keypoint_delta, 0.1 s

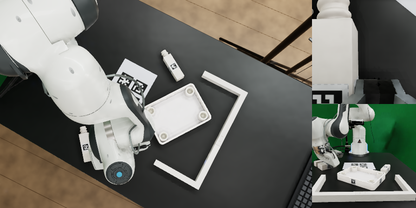R -125 1035 53, -12 93 36, 97 3 23, 0. Camera 1058, 1 98 18, 100 -1 0

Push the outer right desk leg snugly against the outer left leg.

R468488502506500502506499502
